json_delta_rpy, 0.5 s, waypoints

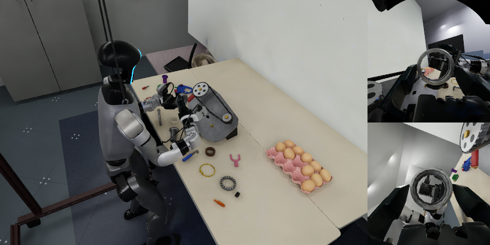R 268 37 162, 14 95 27, 36 20 -91, 82. L 264 49 160, 41 -80 44, -84 -52 -16, 72. Camera -68 -805 863, 28 68 -67, 93 -38 0

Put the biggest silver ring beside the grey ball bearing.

{"right": {"position": {"x": -2.2, "y": -2.4, "z": 0.9}, "rotation": {"roll": 0.0, "pitch": 0.2, "yaw": -0.1}}, "left": {"position": {"x": -1.8, "y": -2.9, "z": 1.6}, "rotation": {"roll": -0.9, "pitch": -0.1, "yaw": -0.8}, "grip": 0.39}}
